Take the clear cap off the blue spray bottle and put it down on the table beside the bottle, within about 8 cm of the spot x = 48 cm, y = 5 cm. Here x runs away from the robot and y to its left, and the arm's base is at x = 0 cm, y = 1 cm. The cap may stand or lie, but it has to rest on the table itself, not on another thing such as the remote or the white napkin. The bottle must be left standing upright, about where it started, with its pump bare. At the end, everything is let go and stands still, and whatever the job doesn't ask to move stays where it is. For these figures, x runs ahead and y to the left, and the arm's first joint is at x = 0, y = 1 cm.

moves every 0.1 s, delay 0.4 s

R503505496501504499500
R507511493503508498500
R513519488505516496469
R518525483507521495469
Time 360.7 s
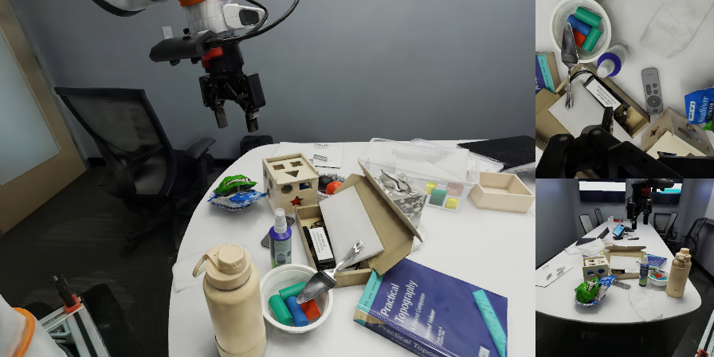C533 R483556378512599493427513567088e413466283

R520528479508524494472
R520529477508525493482
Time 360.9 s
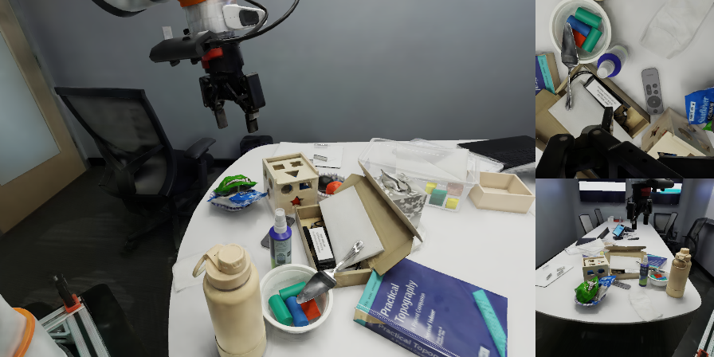C533 R484557378512599493428513568088e413466283

R519529478509526493492
R519529478509526492500
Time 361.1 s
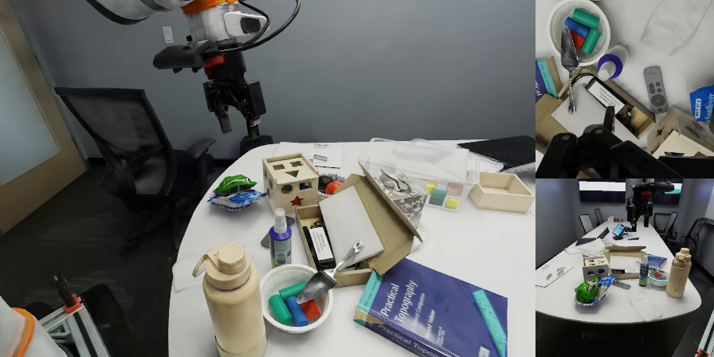C533 R486561377512599495435512575075e413466283

R519531479508526492500
R518530481507525492500
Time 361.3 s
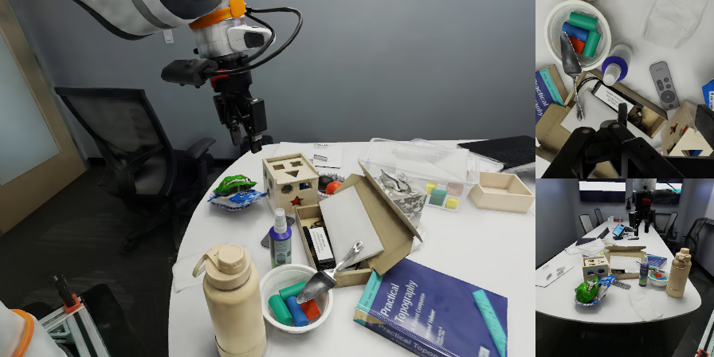C533 R489566374514599497445510583057e412466283

R513523486506519494500
R511521491504514495500
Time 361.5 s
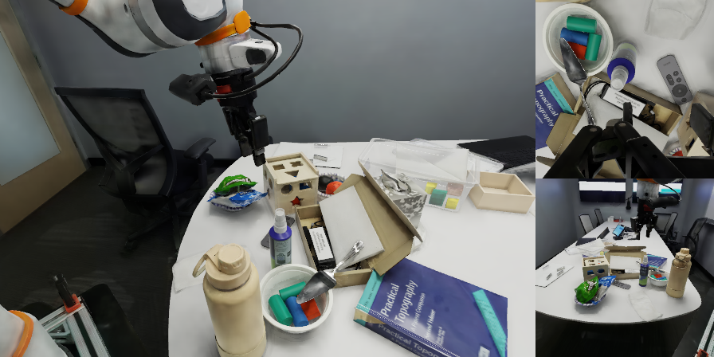C533 R492571372516599499457508590057e412466283

R510519494503510496500
R510519496503509496500
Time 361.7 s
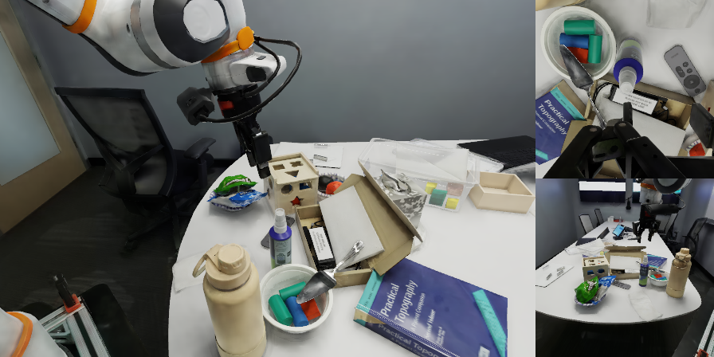C533 R495576369519598501469505595057e411466283

R509518498502507497500
R508516498502506498500
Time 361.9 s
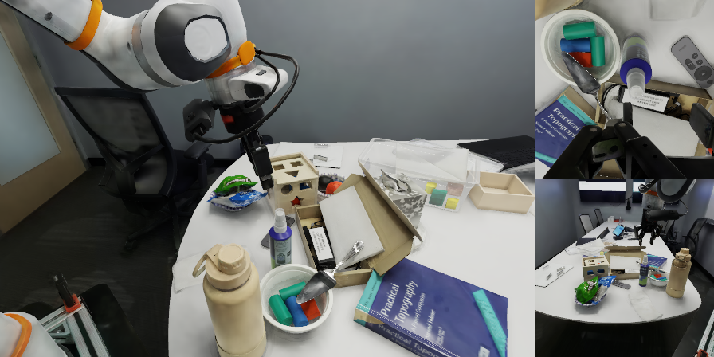C533 R496579367521598502477503597057e411466284

R507513499501505498500
R507512499501504498500
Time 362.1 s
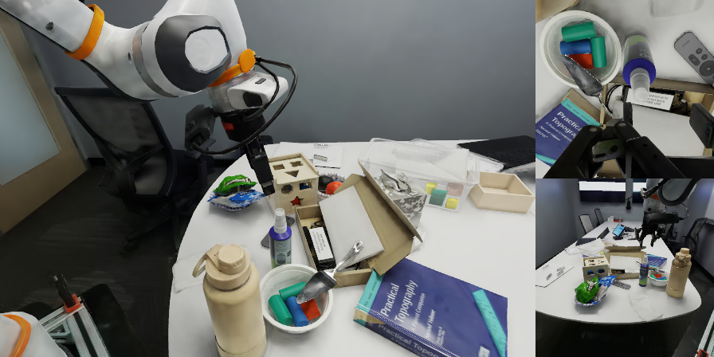C533 R497582366523597502481502598057e412466285

R507511500501504498500
R507511500501504498500
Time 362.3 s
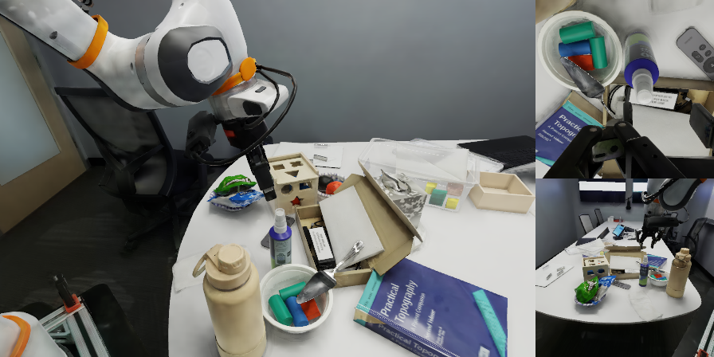C533 R497584366524597502484502599057e413466286

R506510499501504498500
R505507500
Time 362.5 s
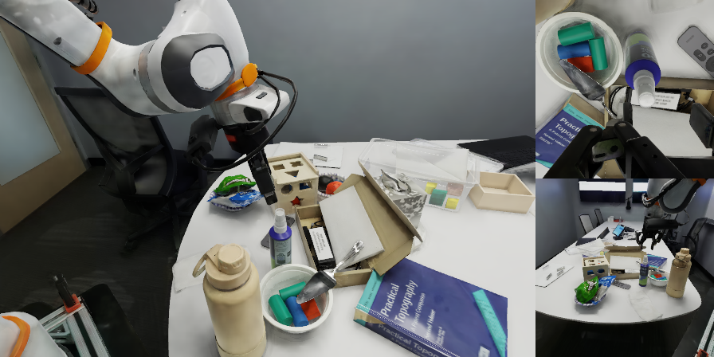C533 R498586365524597502486501599057e413466286

R504504500
R504502500
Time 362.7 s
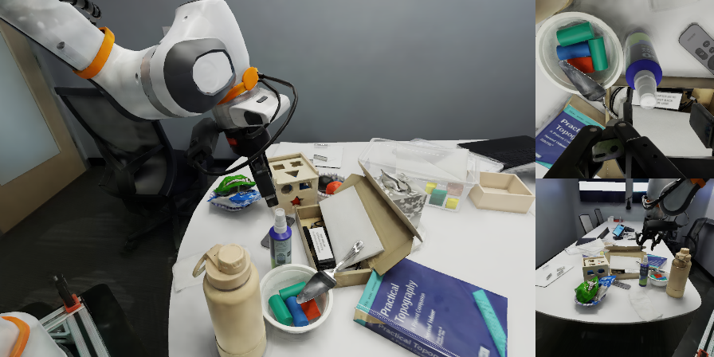C533 R499587365525597502488501599057e414466287

R504501500
R504501500
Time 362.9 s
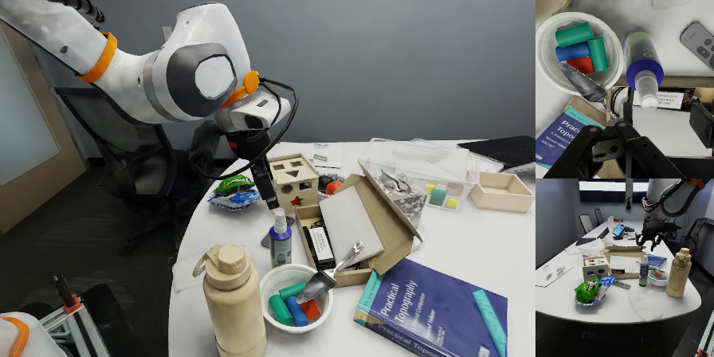C533 R499589365525597502489500599057e415466288

R503502500
R501502500
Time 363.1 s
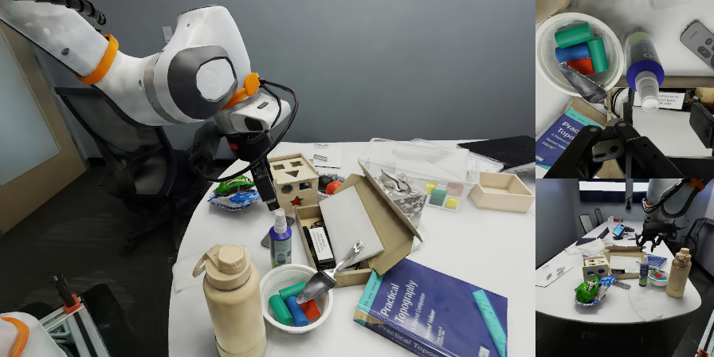C533 R499589365525597502489500599057e415466288

hold
hold
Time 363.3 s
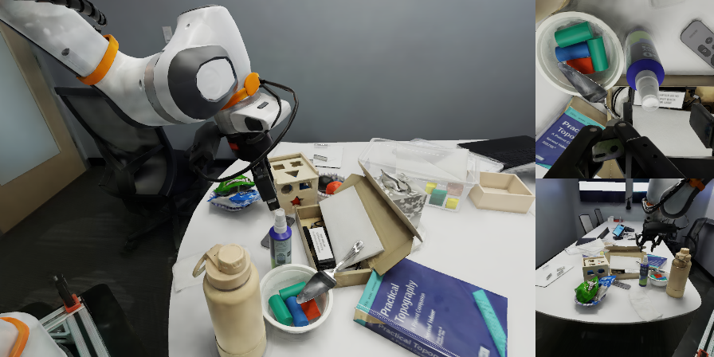C533 R500589365526597502490500599057e415466288

hold
hold
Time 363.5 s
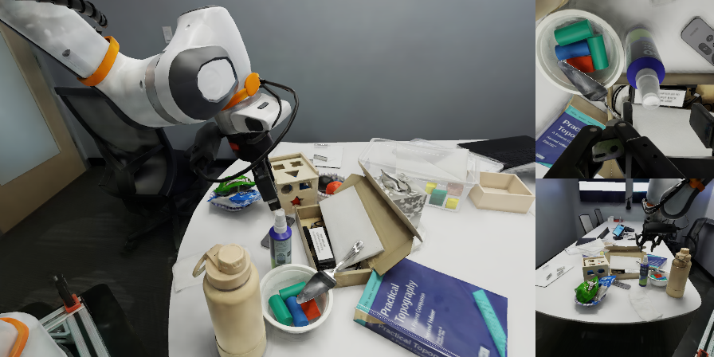C533 R500589365526596502490500600057e415466289

hold
R503507498
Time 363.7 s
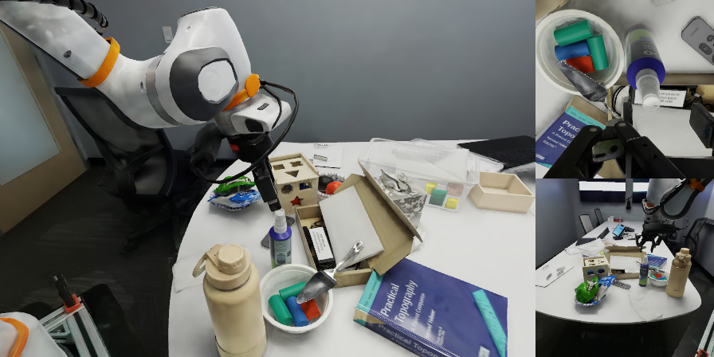C533 R500589365526596502490500600057e415466289

R505513497
R505516496
R505518497
R504516499
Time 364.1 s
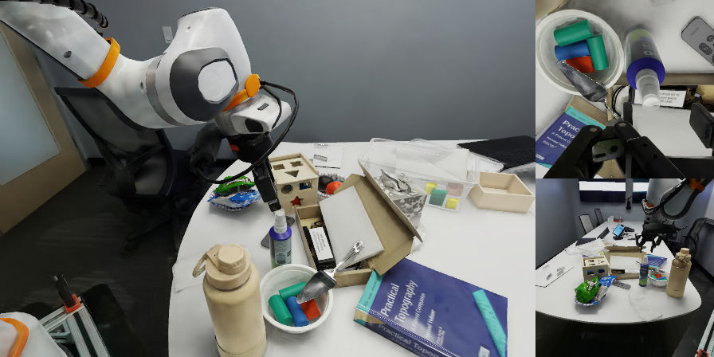C533 R500589365526596502490500600057e416466289

R504513501
R503511501
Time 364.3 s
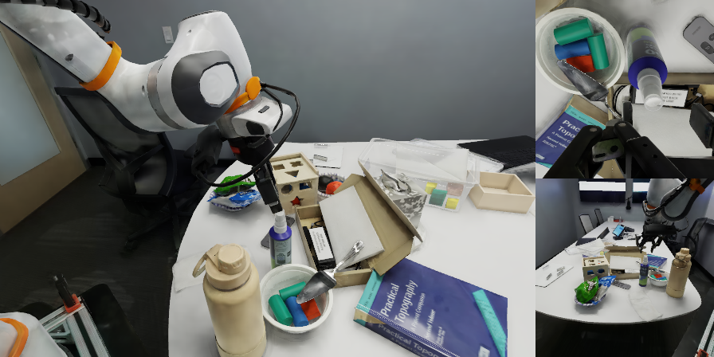C533 R501591364527596502490500600057e417466290

R503510501
R503510501
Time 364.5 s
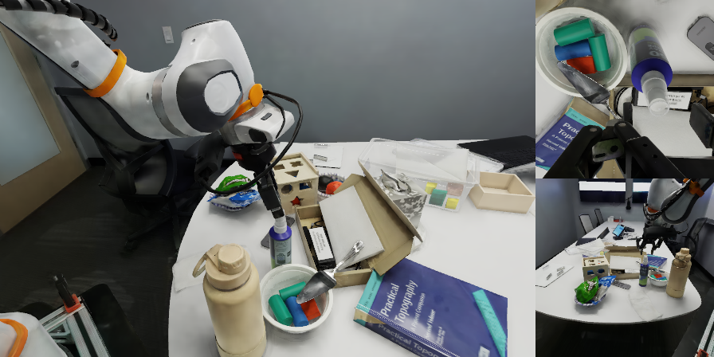C533 R502594364527596502490500600057e419466291

R504510501
R503507501
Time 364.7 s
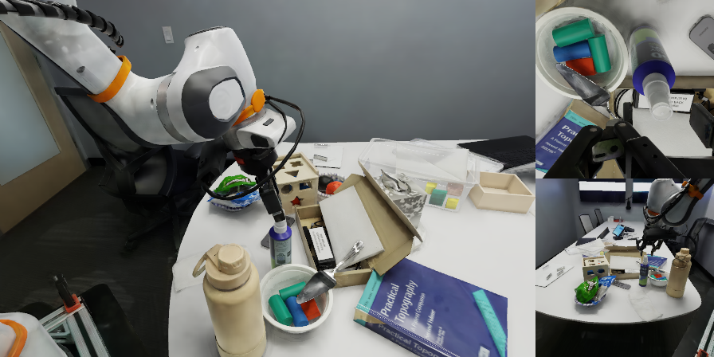C533 R502596364526596502490500600057e420466292

R502504501
R502501501
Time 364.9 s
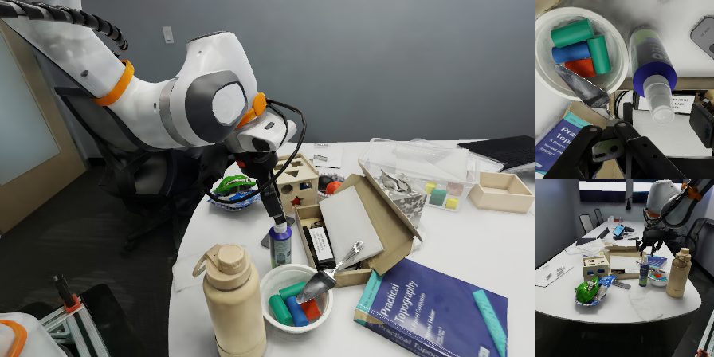C533 R502597364527596502490500599057e422466293

R502500502
R502499502
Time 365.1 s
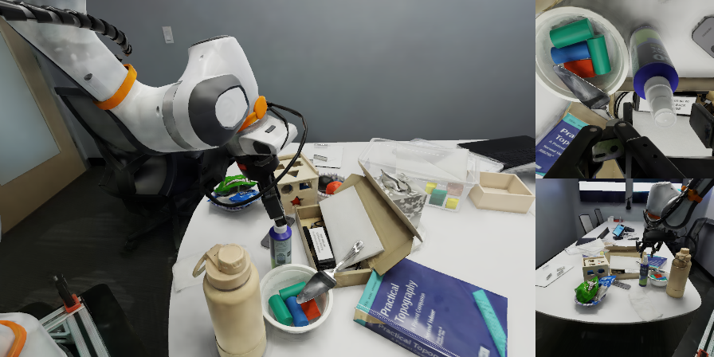C533 R503599364526596502490500600057e423466293

R502499501
R501499501
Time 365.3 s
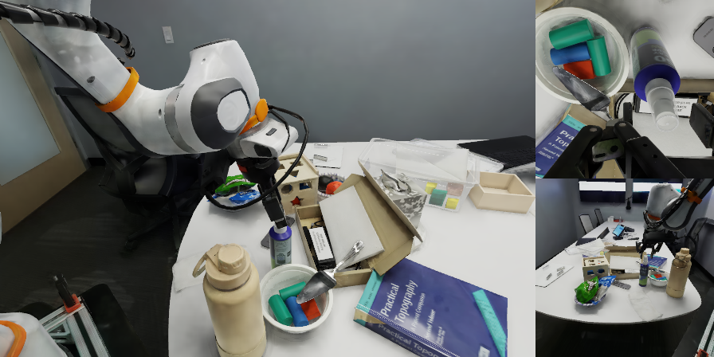C533 R503599364526596502490500600057e423466294

R501499501
R501499501
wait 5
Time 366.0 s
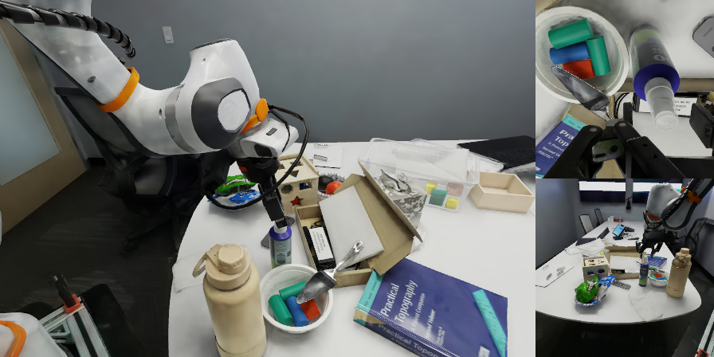C533 R503599364527596503490500600057e423466294

R500501500499500501460
R500500500500500501460
R500500500500500501460
R500500499499500501460
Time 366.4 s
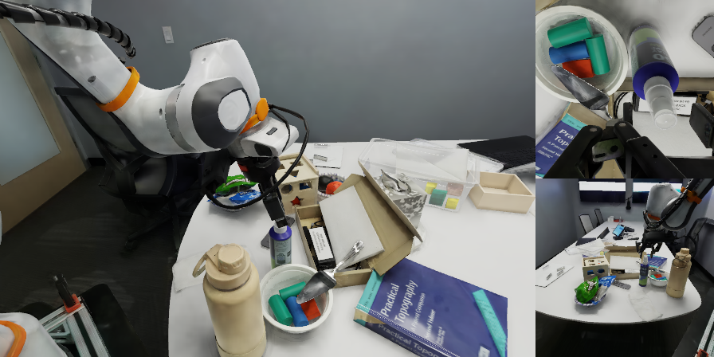C533 R503599364526596503490500600057e424466294

R500500499499500500465
R500500499499500500475
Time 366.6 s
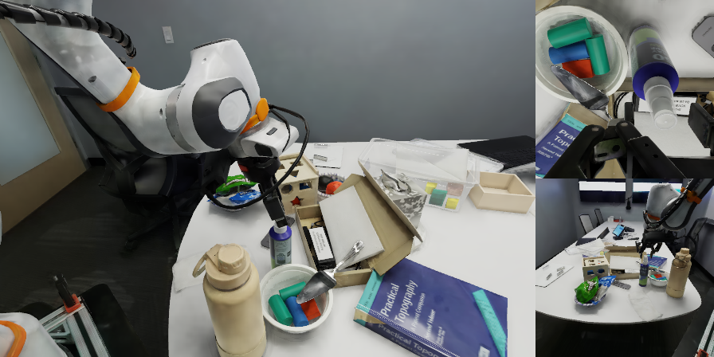C533 R503599364526596503490500600045e424466294

R499500499500500500477
R499500498500500500477
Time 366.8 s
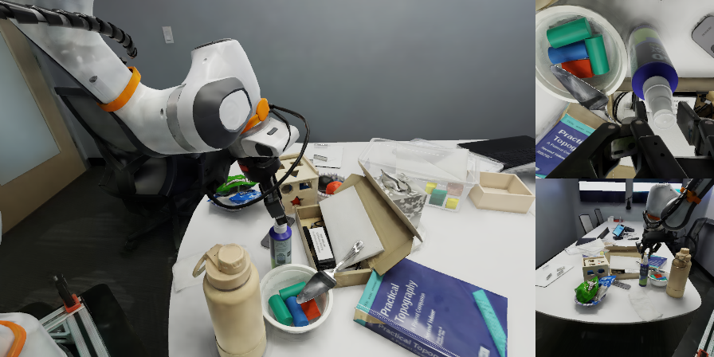C533 R503599364526596503490500600025e424466294

R499496498500500500477
R499492498
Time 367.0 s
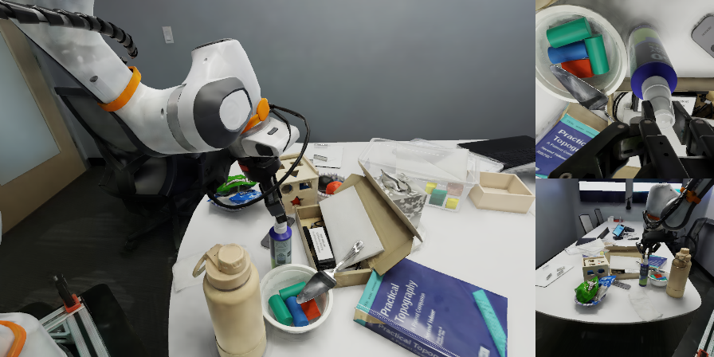C533 R503599364526596503490500600023e424466294

R499483499
R499474499
R499466499
R498462499
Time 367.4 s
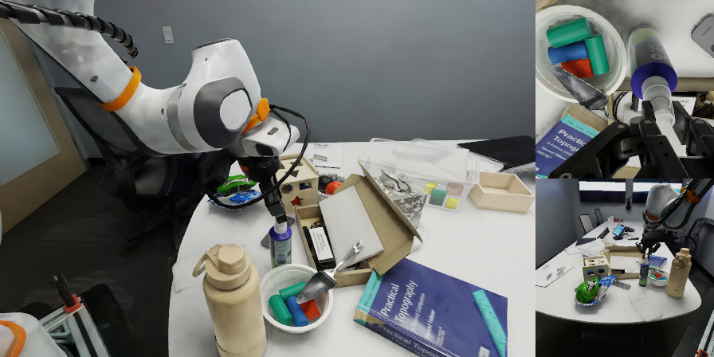C533 R503599364526597502490500600023e424466294

R497471498
R496480498
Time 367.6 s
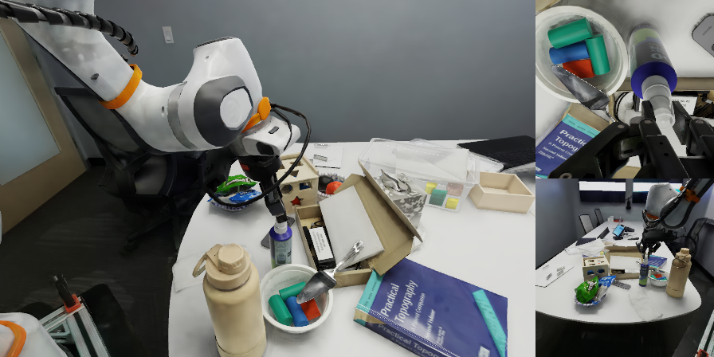C533 R503597364525597502491500600023e423466294

R496490497
R496495498
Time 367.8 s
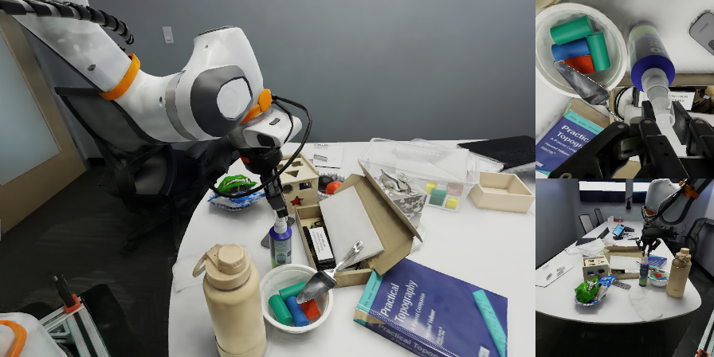C533 R504593365525597502491501600023e420466292

R496497498
R496497498
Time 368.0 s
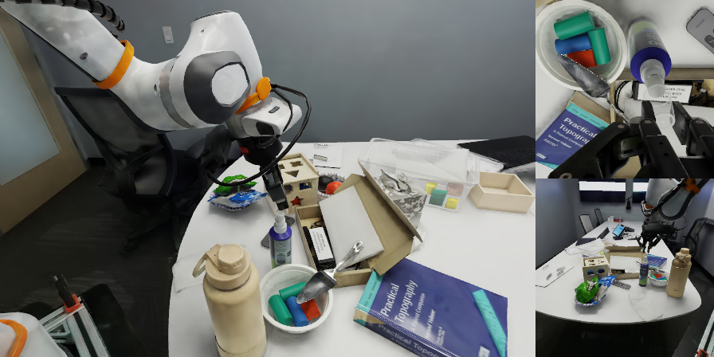C533 R504589365526596502491501600023e418466290

R496497498
R497497497
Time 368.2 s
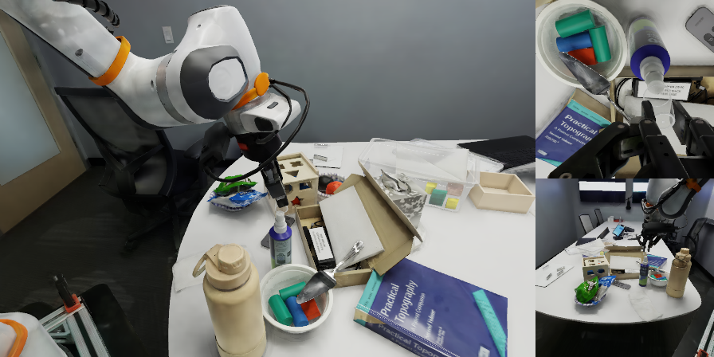C533 R504589365527596502491501600023e417466290

R497498497
R498500497
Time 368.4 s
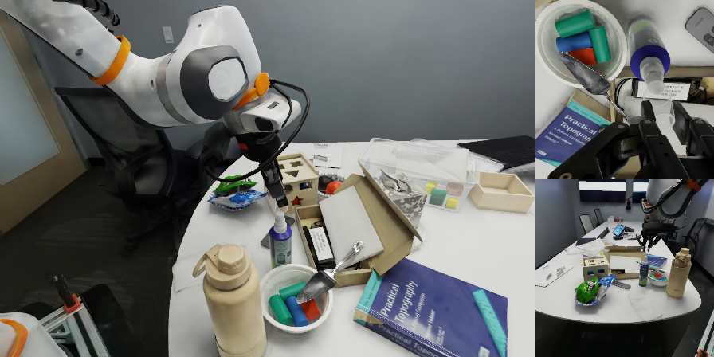C533 R504589365526597502491500600023e417466290

R499500498
hold
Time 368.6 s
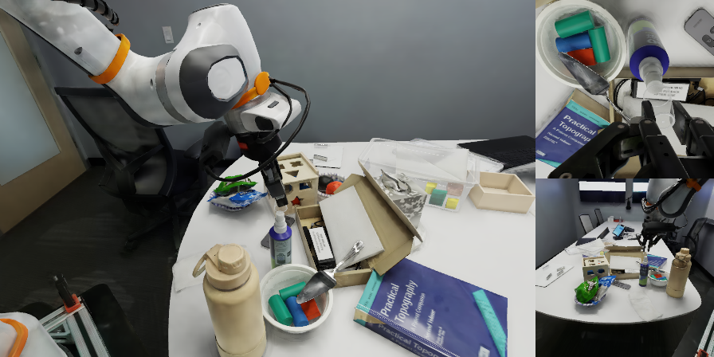C533 R503588365526597503490500600023e417466289

hold
hold
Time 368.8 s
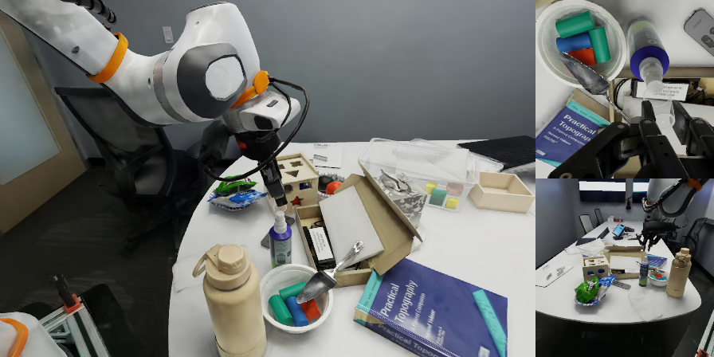C533 R503588364526596503490500600023e416466289

hold
R496500507500504500490
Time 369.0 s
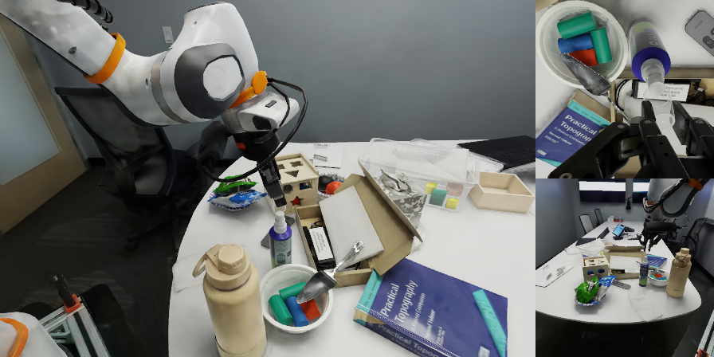C533 R503588364526596502490500600023e416466288

R491500512500509500490
R483502521500517500490
R477503529500523500490
R477509532499526500490
R481517532499528500490
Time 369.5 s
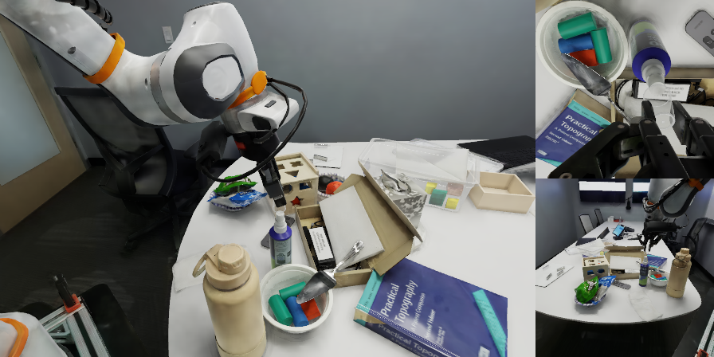C533 R502588364526596502492500600023e415466289

R489528527499529500490
R495537523499529500490
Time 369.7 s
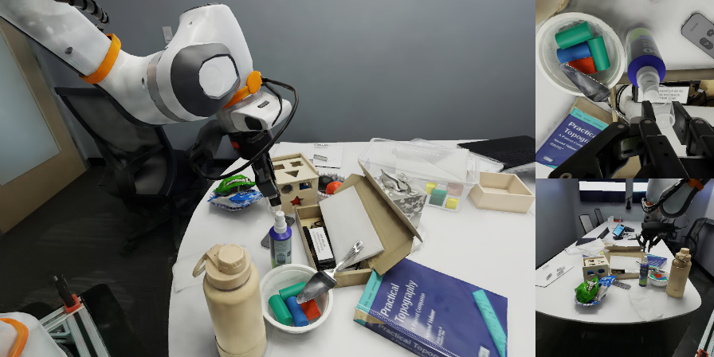C533 R498588367526597500501499600023e415466289

R501546518499529501490
R503551516500529501490
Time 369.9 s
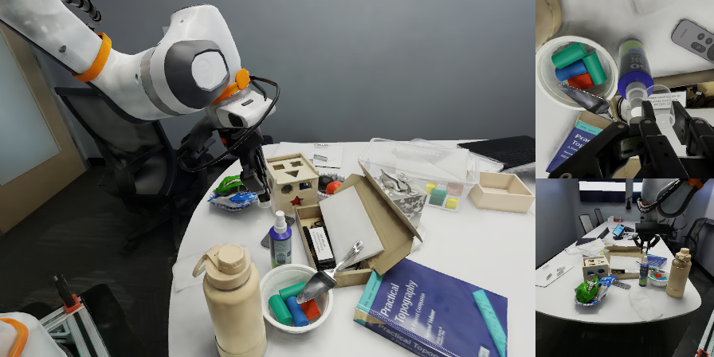C533 R493589371526597497514500599023e415466291

R505542514500522501490
R505543514500516501490
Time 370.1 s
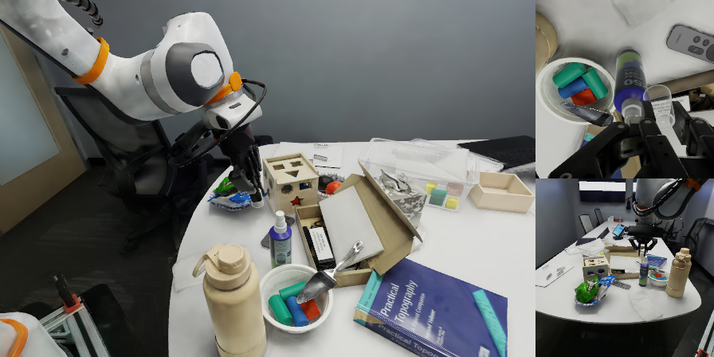C533 R490593373526596493528500596023e418466295

R506544514501512500490
R505549514501511500490
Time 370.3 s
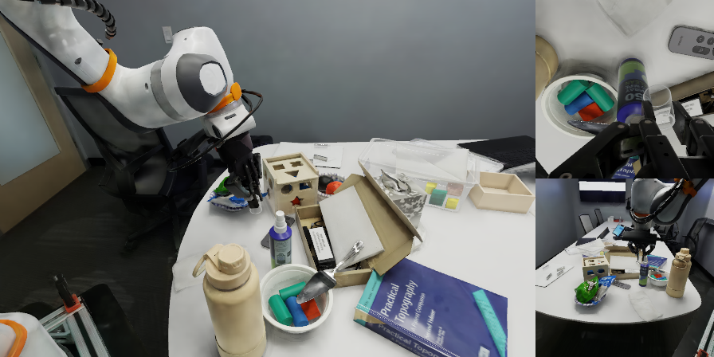C533 R489599373524596489541500591023e424467298

R505540514502508500490
R505544515503505501490
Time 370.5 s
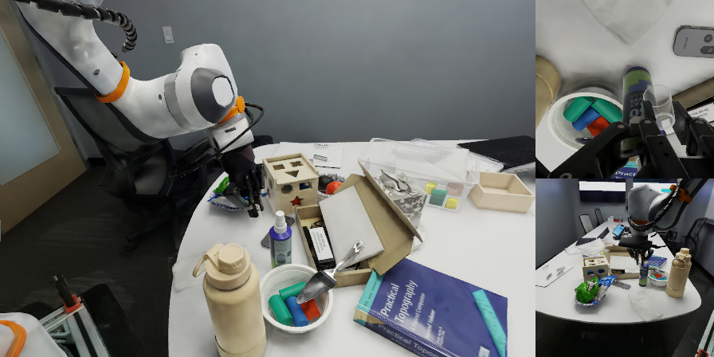C533 R489605374522596486549501587023e430468302

R505545515503503500490
R505546515503502500490
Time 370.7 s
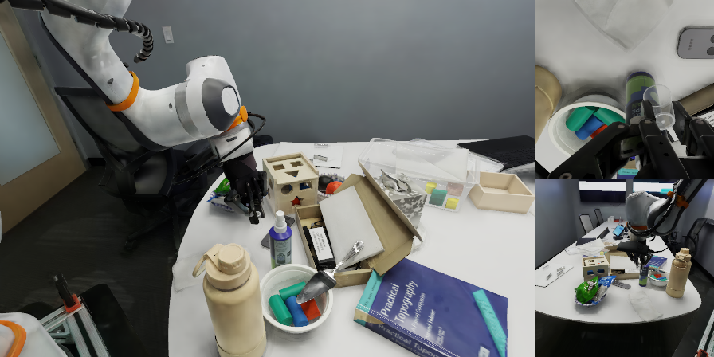C533 R489611373522596484553502585023e436469305

R502544515503502500490
R501539516503502501490
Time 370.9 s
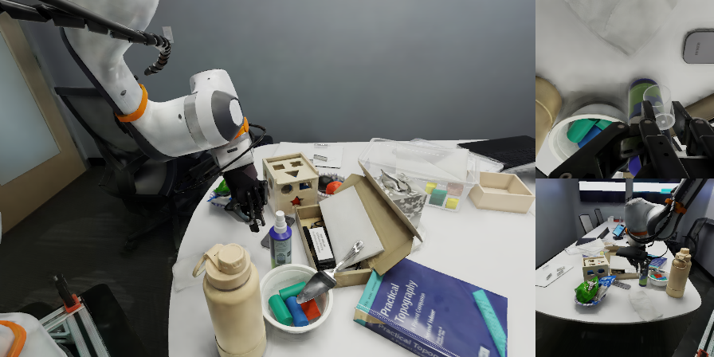C533 R489616373522596483555503584023e441471307

R501533516503502500490
R502528516504501500490
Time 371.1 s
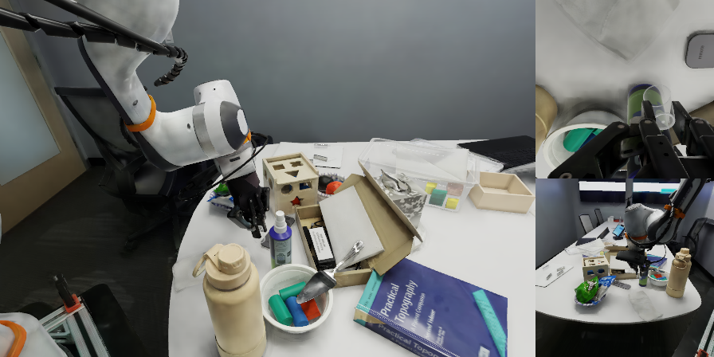C533 R490622373522596483555502583023e446473310

R502524516504501500490
R501521515504501500490
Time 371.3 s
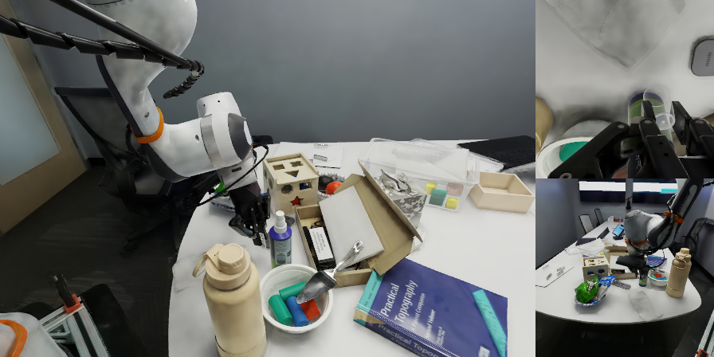C533 R490627373521596482556503583023e450476312

R501519514503501500490
R501516514503501499490
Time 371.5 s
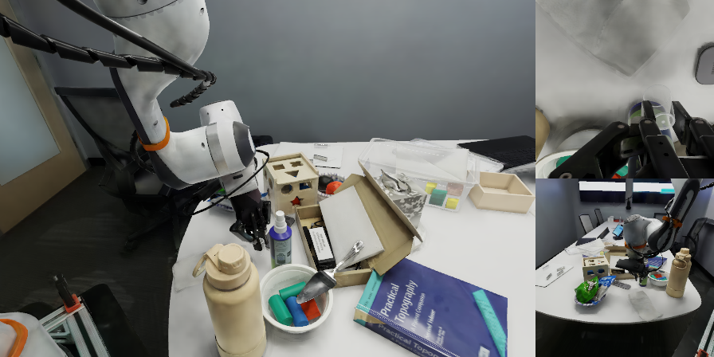C533 R490630373521596482556503583023e453477314

R500516514503501499490
R500516513504501500490
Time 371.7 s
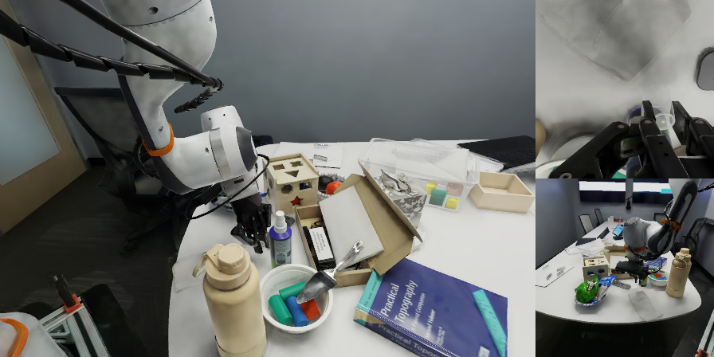C533 R490633373521596482556503583023e454479315

R500516513504501500490
R501513513504501500490
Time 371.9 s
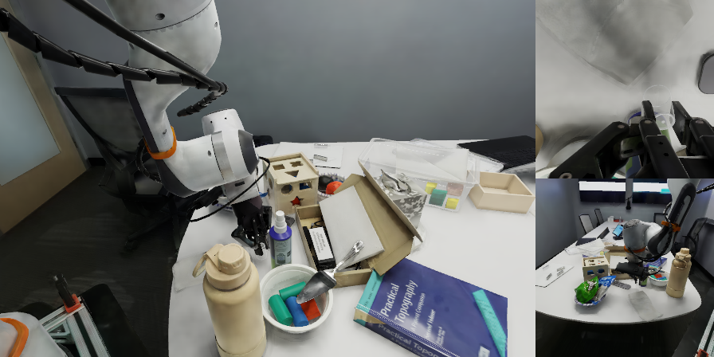C533 R490634373521596482556503583023e455480316

R501511513504501500490
R500509513504501500490
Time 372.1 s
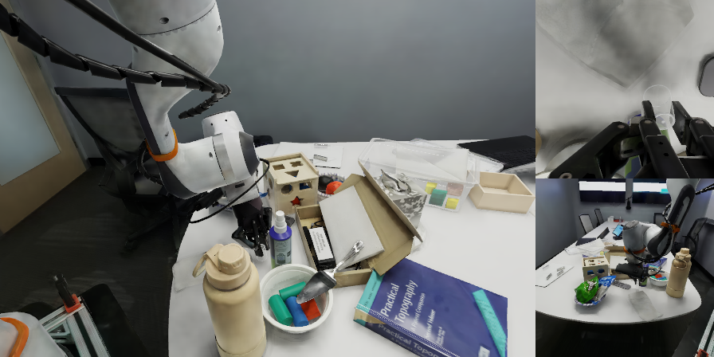C533 R490635374521596482556503583023e456480317

R500508513503501499490
R500508513503501499490
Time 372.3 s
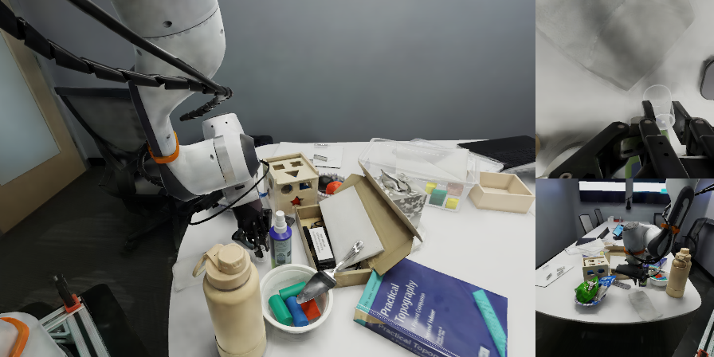C533 R490636374521596482556503583023e456481317

R500508512503501499490
R500508510503501500490
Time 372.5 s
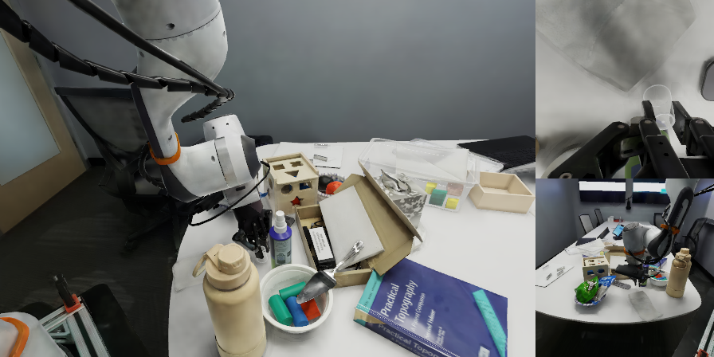C533 R491637374521596482556503583023e457481317

R500506507
R500504504
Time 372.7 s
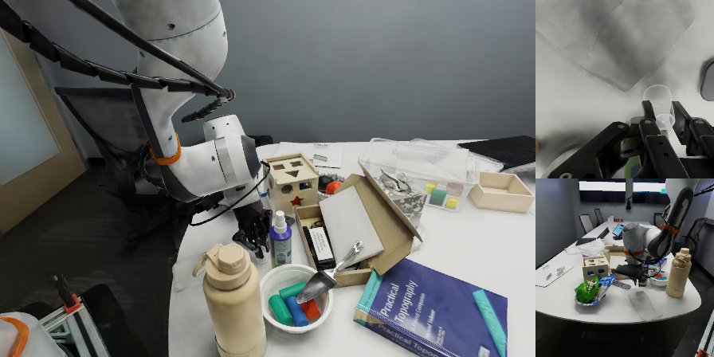C533 R491637374522596483556502583023e457481318

R500501502
hold
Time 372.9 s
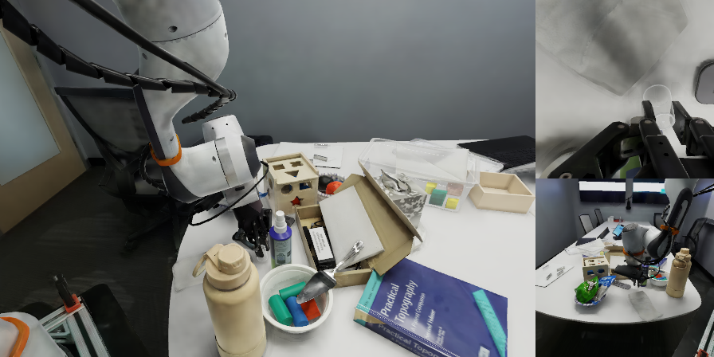C533 R490638376522596484556501583023e458482318

hold
hold
